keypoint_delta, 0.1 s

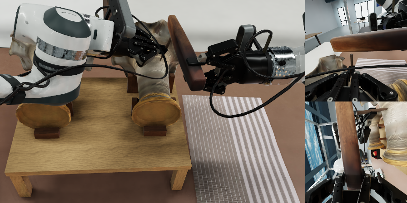R 123 438 502, -99 1 -15, 2 100 -7, 42. L 69 500 644, 88 36 31, 27 15 -95, 6. Camera 812, 7 74 67, 100 -9 0

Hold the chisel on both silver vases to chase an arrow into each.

R497504504500540502499458499 L500500500498499506502501494
